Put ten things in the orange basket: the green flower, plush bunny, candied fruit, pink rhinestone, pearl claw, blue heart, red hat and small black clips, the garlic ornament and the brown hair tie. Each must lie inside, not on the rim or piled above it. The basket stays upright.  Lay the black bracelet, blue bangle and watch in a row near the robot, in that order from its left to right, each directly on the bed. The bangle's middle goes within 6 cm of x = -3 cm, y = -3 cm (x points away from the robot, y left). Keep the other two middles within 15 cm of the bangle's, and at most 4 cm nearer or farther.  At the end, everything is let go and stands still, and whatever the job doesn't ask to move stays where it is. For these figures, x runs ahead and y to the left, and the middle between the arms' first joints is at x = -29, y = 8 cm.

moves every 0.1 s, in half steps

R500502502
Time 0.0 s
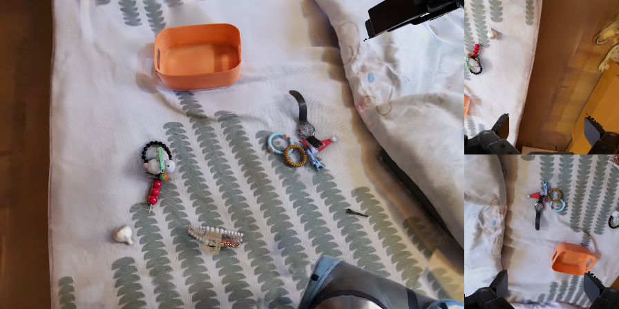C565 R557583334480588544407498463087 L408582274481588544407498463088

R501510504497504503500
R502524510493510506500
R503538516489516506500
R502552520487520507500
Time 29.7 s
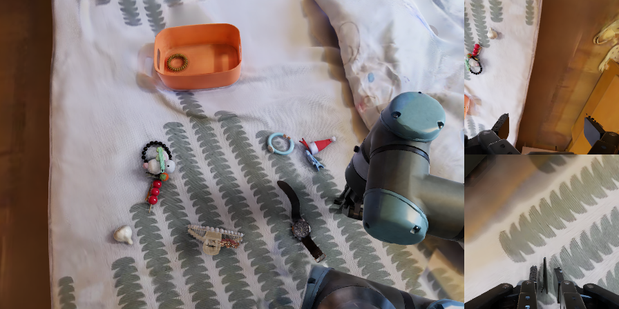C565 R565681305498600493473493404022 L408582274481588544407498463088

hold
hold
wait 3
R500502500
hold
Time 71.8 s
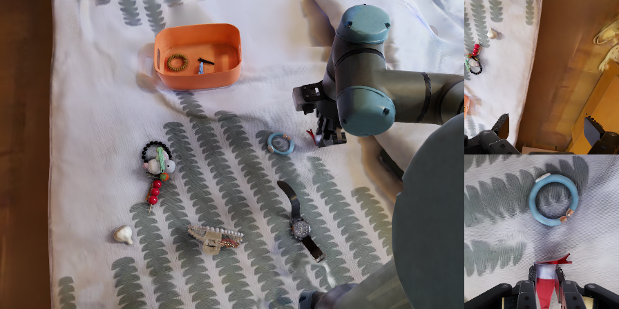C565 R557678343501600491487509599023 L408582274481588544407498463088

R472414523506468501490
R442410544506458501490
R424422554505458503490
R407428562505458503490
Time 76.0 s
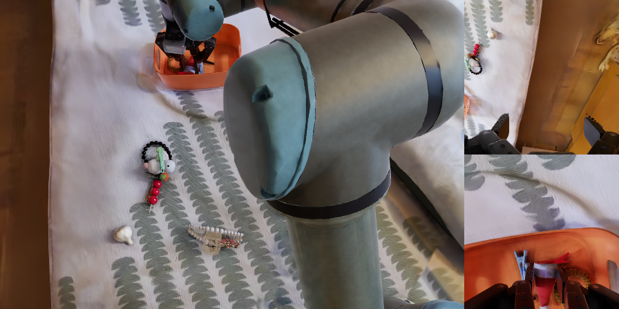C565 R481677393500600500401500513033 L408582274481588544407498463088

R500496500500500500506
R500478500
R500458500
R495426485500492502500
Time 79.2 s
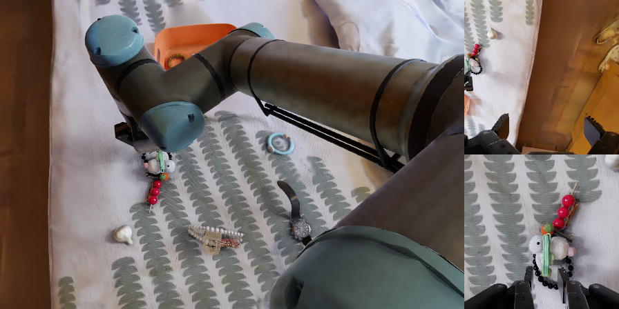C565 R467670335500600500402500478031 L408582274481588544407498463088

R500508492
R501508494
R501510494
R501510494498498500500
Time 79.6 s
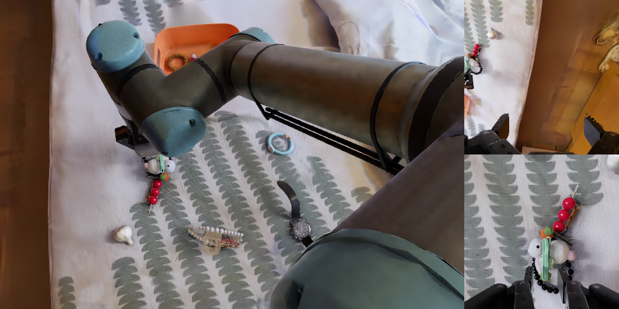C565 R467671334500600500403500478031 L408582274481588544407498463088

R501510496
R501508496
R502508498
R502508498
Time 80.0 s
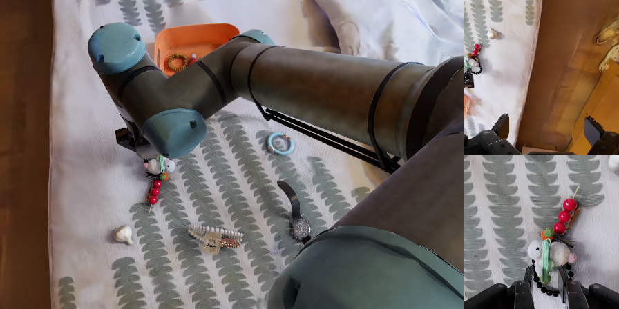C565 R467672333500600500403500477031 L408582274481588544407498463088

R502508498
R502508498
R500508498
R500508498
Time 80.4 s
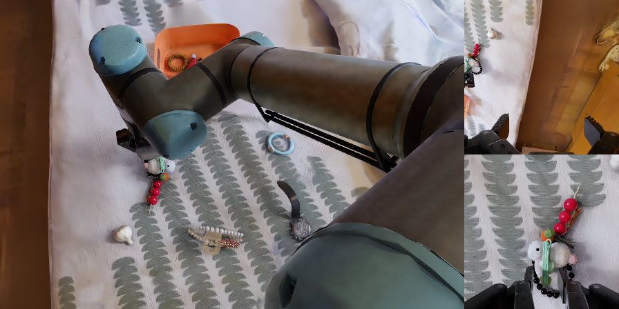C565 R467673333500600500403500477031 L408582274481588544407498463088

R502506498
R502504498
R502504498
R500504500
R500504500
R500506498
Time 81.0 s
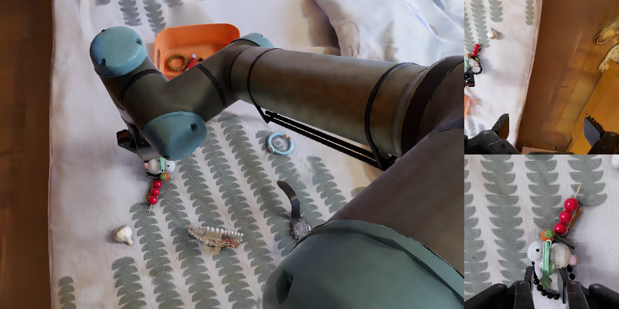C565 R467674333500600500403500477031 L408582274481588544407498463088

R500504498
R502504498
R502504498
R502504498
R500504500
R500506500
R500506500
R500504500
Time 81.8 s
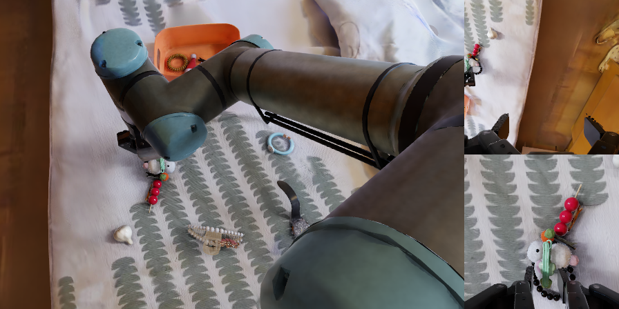C565 R467675333500600500403500477031 L408582274481588544407498463088

hold
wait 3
R502500498500500498468
R502500498500500498468
R500500500500500500470
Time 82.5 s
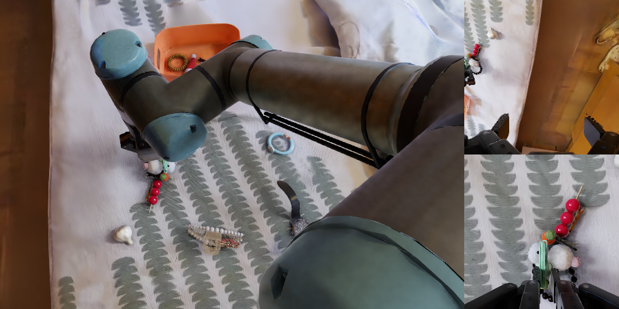C565 R467675333500600499403500477014 L408582274481588544407498463088

R498500500500500502486
R498500500500500500486
R500500500500500500486
hold
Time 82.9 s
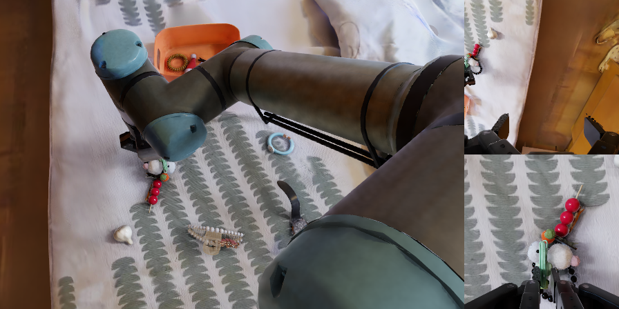C565 R467675333500600499403500477014 L408582274481588544407498463088

hold
hold
hold
R502480500
R502464500
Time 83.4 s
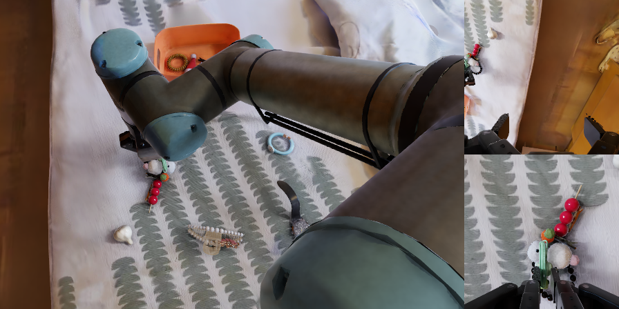C565 R467674333500600499403500477014 L408582274481588544407498463088

R501432504500508500490
R502414510502518500490
R509416523502532500490
R516434533500540500490
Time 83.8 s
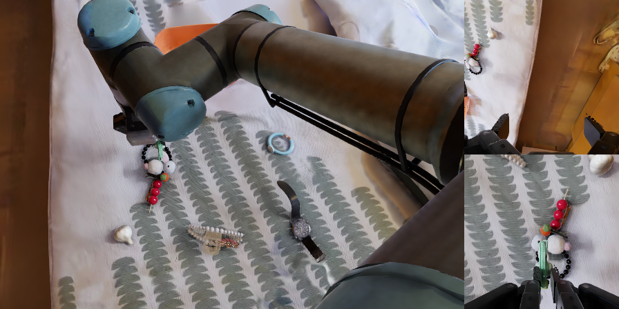C565 R468660335500600500401500490014 L408582274481588544407498463088

R512464528500528500490
R503482514500512500490
hold
hold
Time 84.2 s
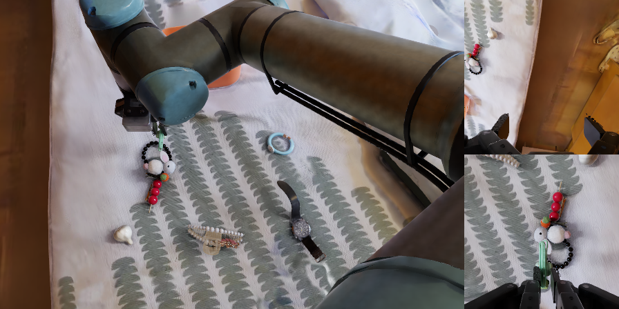C565 R470657338500600500400500498014 L408582274481588544407498463088

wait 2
R510500535500508500490
R537498621500530500490
R585498725500556500490
R633502784500572500490
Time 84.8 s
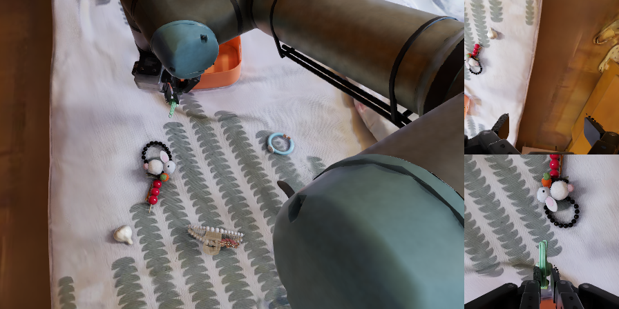C565 R479657364500600500402500520014 L408582274481588544407498463088

R601506689500548500490
R602508656500540500490
R579508605500528500490
R567504592500524500490
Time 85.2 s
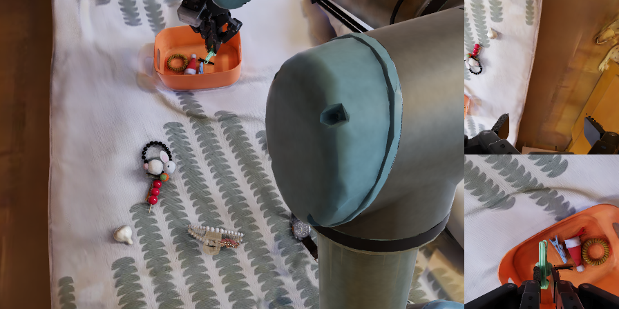C565 R497658393500600500411500545014 L408582274481588544407498463088

R519504520500506500490
hold
hold
hold
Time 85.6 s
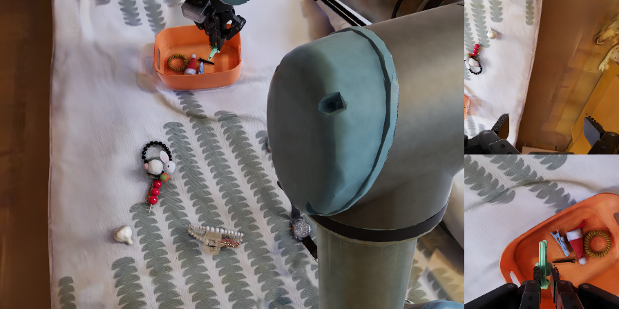C565 R498658394500600500411500546014 L408582274481588544407498463088

hold
R500538500
R500610502
R500642498
R502594498
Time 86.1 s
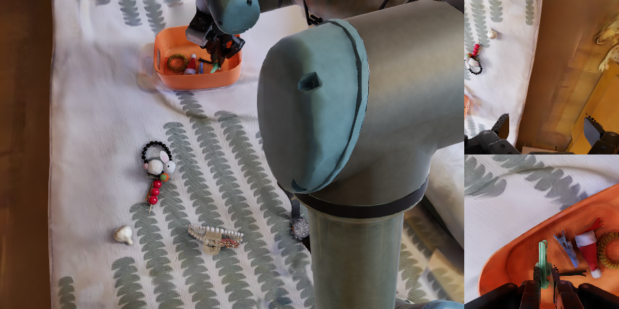C565 R498675394500600500411500546014 L408582274481588544407498463088

R502528498
hold
hold
hold
R500500500500500500524
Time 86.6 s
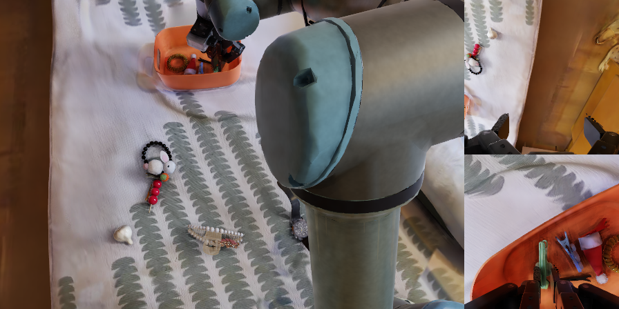C565 R498677394500600500411500546014 L408582274481588544407498463088

R500500500500500500524
R500500500500500500524
R500498500500500500514
R500478500
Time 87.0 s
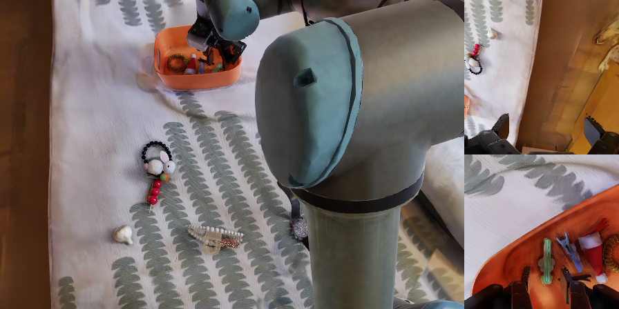C565 R498677394500600500411500546038 L408582274481588544407498463088

R500458500
R493428487500484500500
R485414470500468500500
R477422452502454500500
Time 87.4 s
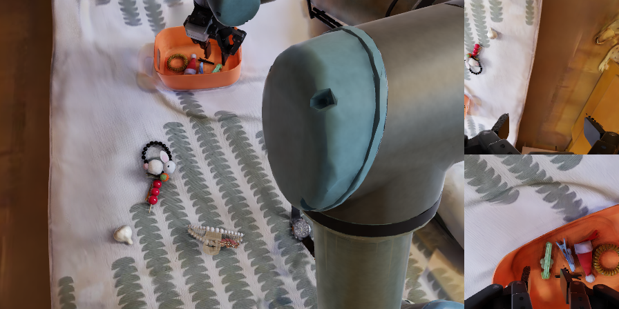C565 R497665390500600499406500535038 L408582274481588544407498463088

R474440446502454500500
R483472461500470500500
R492486483500488500500
hold
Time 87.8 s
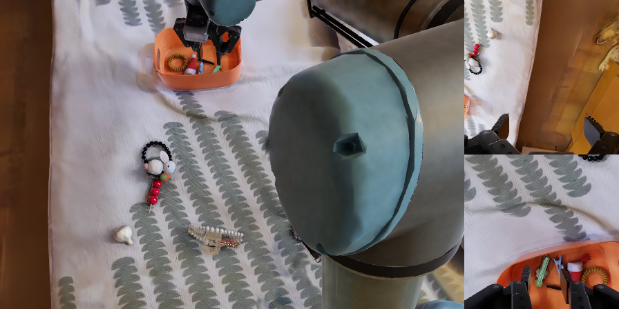C565 R494659384500600500402500519038 L408582274481588544407498463088

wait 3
R478506474
R427522401
R373540305500496500500
R354552227
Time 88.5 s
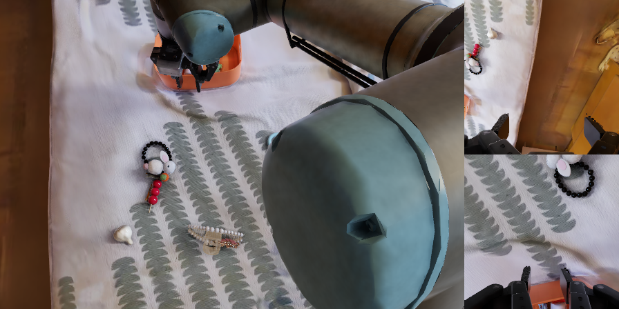C565 R479664362500600500402500518038 L408582274481588544407498463088

R409536309
R432536306
R453534314500498500500
R456536303
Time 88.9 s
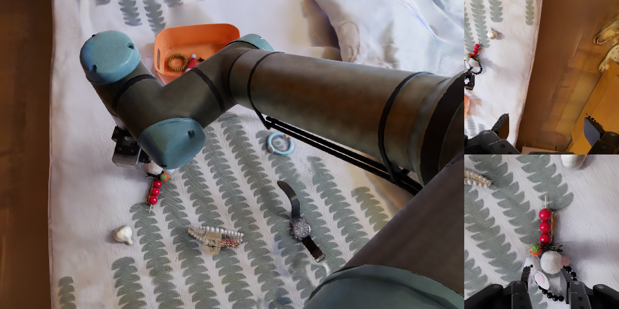C565 R466671324501600500401501516038 L408582274481588544407498463088

R484516411
R495504479
hold
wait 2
R499506496499498504500
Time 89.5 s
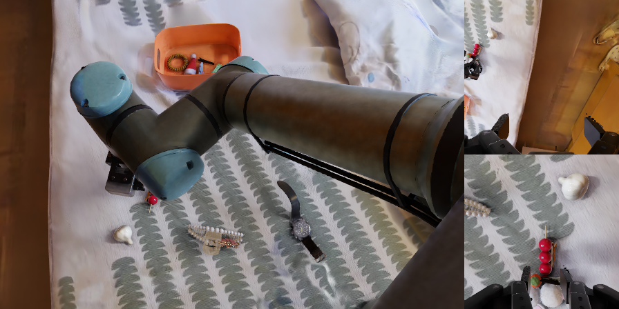C565 R465672317500600500401500516038 L408582274481588544407498463088

R498512490500498508500
R497518486501498512500
R497514488502498510500
R498514492501498506500
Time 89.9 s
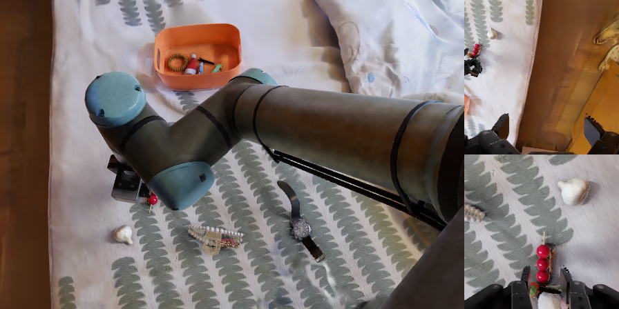C565 R464675315494600501401494515038 L408582274481588544407498463088

R501514494
R499516496500500502500
R499518494
R499516496499500504500
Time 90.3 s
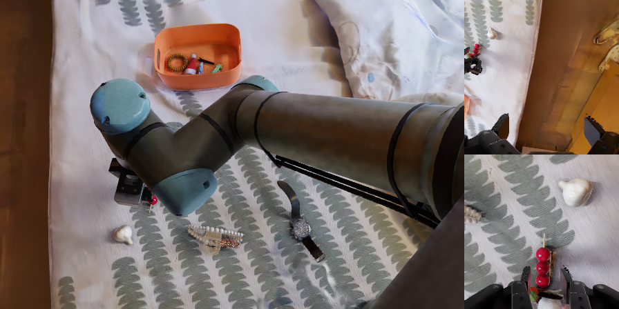C565 R464677314493600501401493515038 L408582274481588544407498463088

R501516496
R502510498
R500510498
R500510498
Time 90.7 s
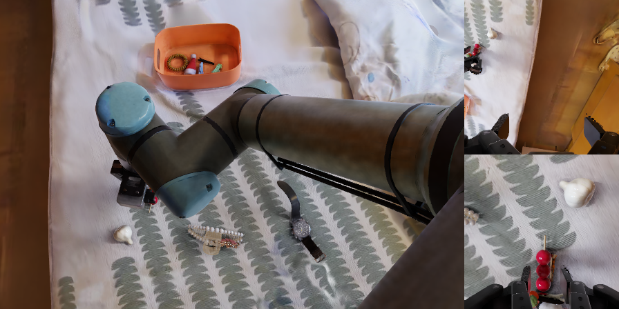C565 R464679314491600501401491515038 L408582274481588544407498463088

R500512498
R502510498
R502510498
R500510498
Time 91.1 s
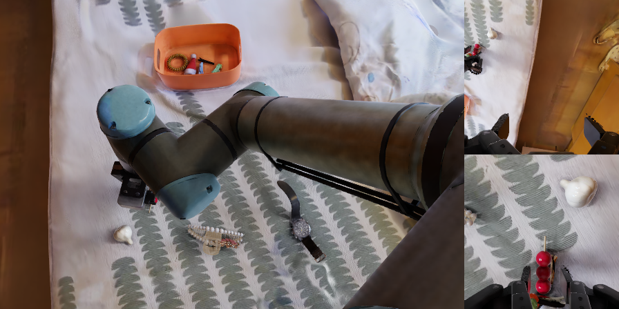C565 R464680314491600501401491515038 L408582274481588544407498463088

R500510498
R500508500
R500506500
R502508500
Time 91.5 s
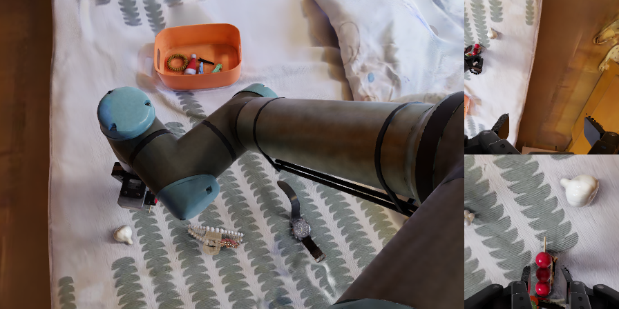C565 R464681314491600501401491515038 L408582274481588544407498463088

R502508498
R502508498
R500508500
R500508500
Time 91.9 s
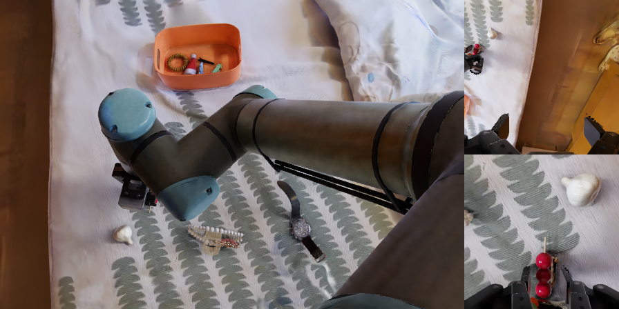C565 R464682314491600501401491515038 L408582274481588544407498463088

R500506500
R500504498
R502504498
R502504498
R502506500
R500504500
hold
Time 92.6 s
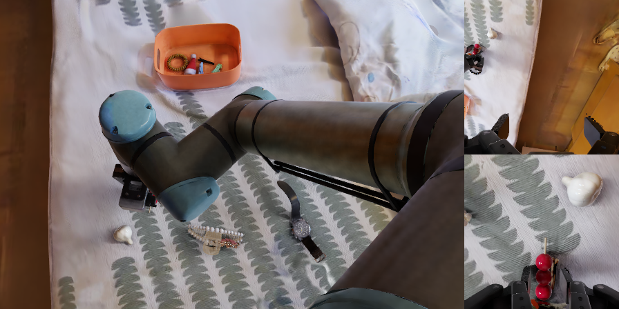C565 R464683314491600501401491515038 L408582274481588544407498463088

hold
hold
R502502500500498500462
R500502500500498500462
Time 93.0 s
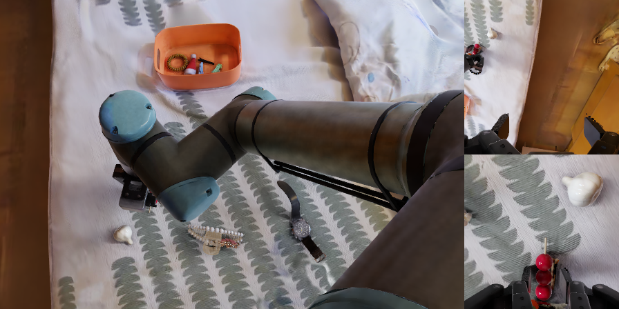C565 R464683314491600501401491514030 L408582274481588544407498463088

R500502500500500500463
R500500500500500500476
R500500500500500500476
R500502500500500500476
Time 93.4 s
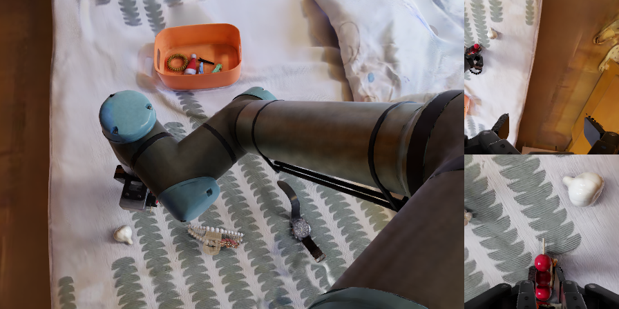C565 R464683314491600501401491514024 L408582274481588544407498463088

hold
hold
hold
hold
R502480500500500498490
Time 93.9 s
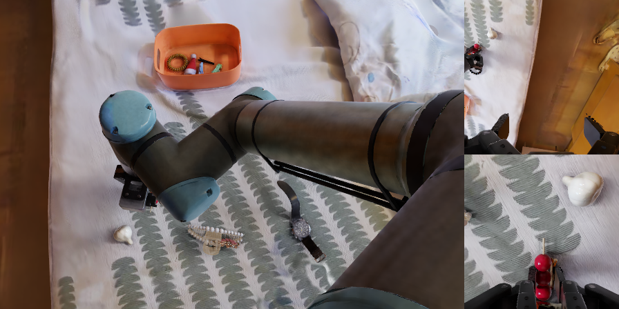C565 R464683314492600501401492514024 L408582274481588544407498463088

R502460498501500494490
R500420502501504494490
R499398504501510494490
R503390540499524494490
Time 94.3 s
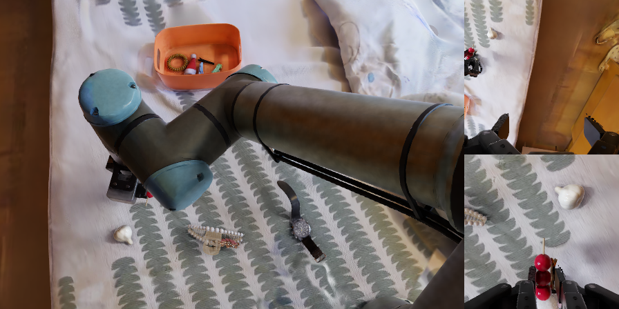C565 R464669315496600501402496518024 L408582274481588544407498463088

R507400570499536494490
R511424586499544494490
R511442576499544494490
R506470546499528496490
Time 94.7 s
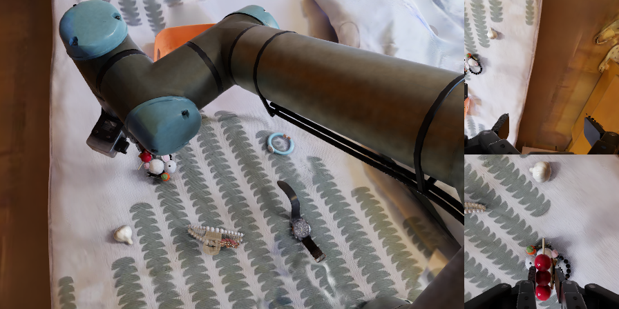C565 R465656328500600500409500542024 L408582274481588544407498463088

R502488520500512498490
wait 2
R497500515500504500490
R493498559500512500490
R490496623500526500490
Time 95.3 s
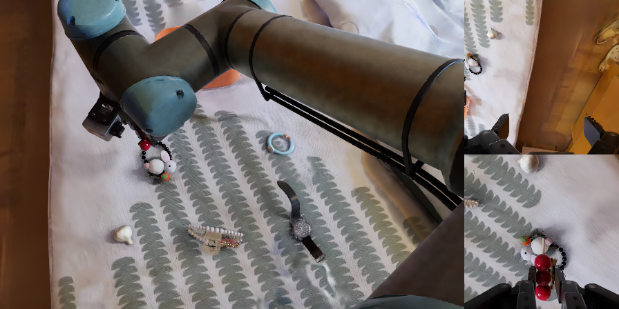C565 R465655335500600500413500549024 L408582274481588544407498463088

R493498680500538500490
R505504716500546500490
R520512731500550500490
R540520725500550500490
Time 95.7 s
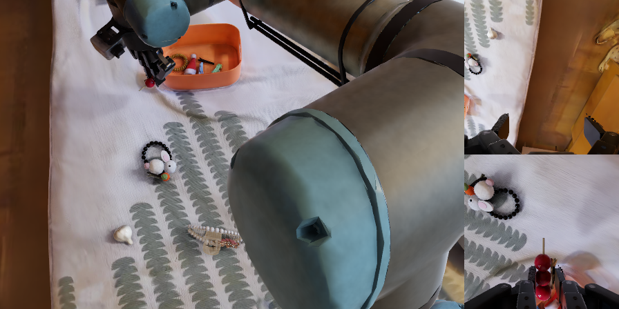C565 R466656374500600500430500571024 L408582274481588544407498463088

R548524698500544500490
R549522657500536500490
R535516601500522500490
R518508545500510500490
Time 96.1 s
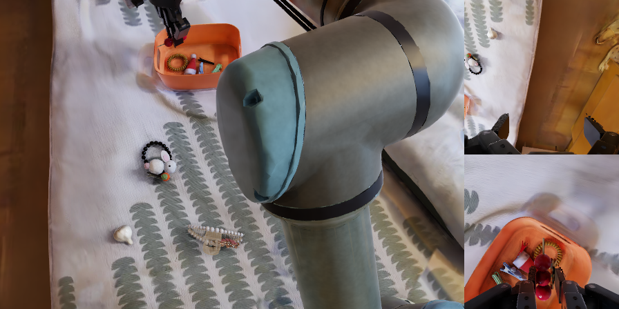C565 R474659400500600500446500584024 L408582274481588544407498463088

R505504511
hold
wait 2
R498532502
R495590503500504500490
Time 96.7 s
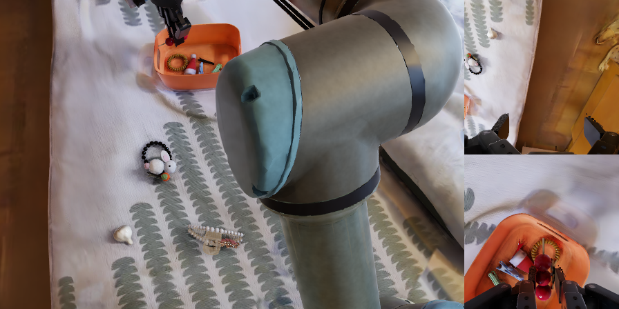C565 R474663401500600500446500584024 L408582274481588544407498463088

R494614499
R495574497
R497522497
hold
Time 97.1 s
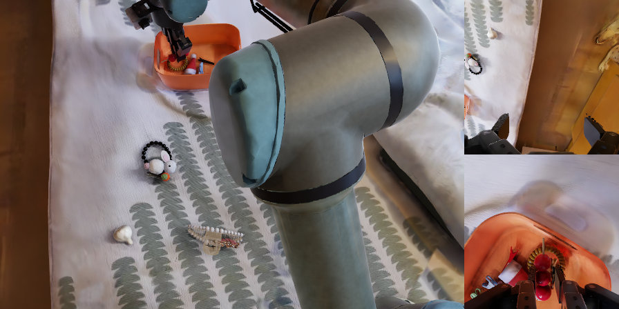C565 R473674401500600500448500585024 L408582274481588544407498463088

hold
hold
R500500500500500500519
R500500500500500500519
R500498500500500500519
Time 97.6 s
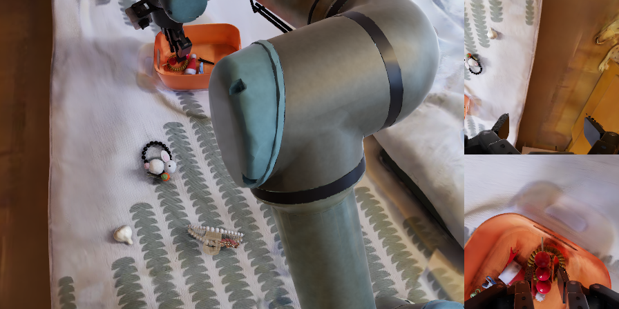C565 R473674401500600500448500585037 L408582274481588544407498463088

R500498500500500500511
R500478500
R500458500
R498426484500484500500
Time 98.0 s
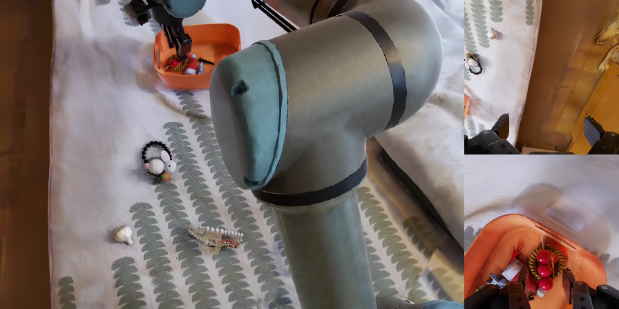C565 R473670400501600500447501585043 L408582274481588544407498463088

R495410468500466500500
R493418448500454500500
R493442440500454500500
R497472458500472500500
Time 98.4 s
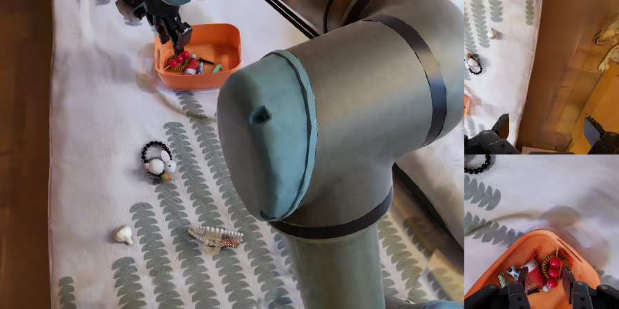C565 R472658392501600500427501569043 L408582274481588544407498463088

R498486482500488502500
hold
hold
hold
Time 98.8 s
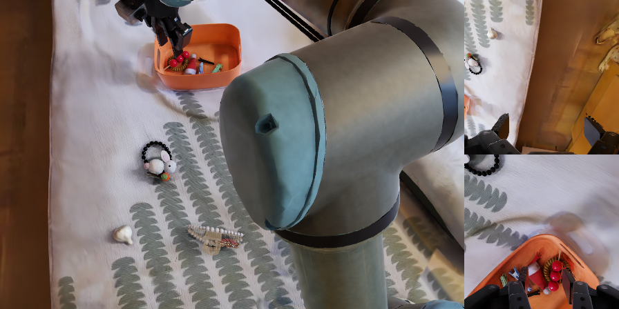C565 R472657390500600500426500567043 L408582274481588544407498463088

hold
hold
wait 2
R497502488500494500500
R486512454500482500500
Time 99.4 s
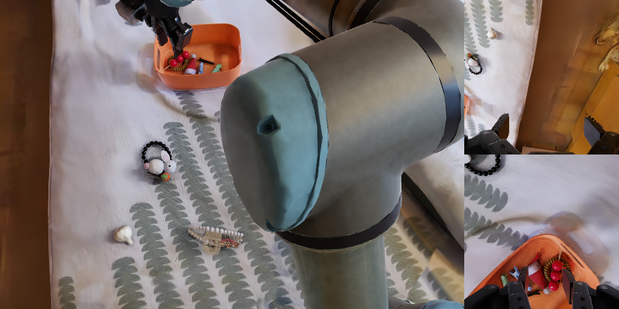C565 R472657389500600500424500565043 L408582274481588544407498463088

R471524406500466500500
R463536361500452500500
R467544331500442500500
R475548313500436500500
